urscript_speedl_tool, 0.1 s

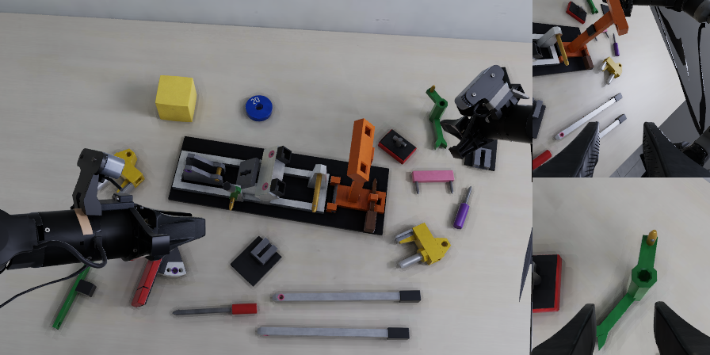R 327 877 502, -43 75 50, 71 -6 70, 39. L -95 654 229, 83 49 26, 55 -72 -43, 31. Camera 951, 0 91 41, 100 0 0

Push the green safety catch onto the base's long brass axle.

speedl(in_tool([0.002, 0.017, 0.024, 0.01, 0.06, 0.10]), a=5) # right
rq_move(153) # right
speedl(in_tool([0.000, 0.000, 0.000, 0.00, 0.00, 0.00]), a=5) # left
rq_move(174) # left
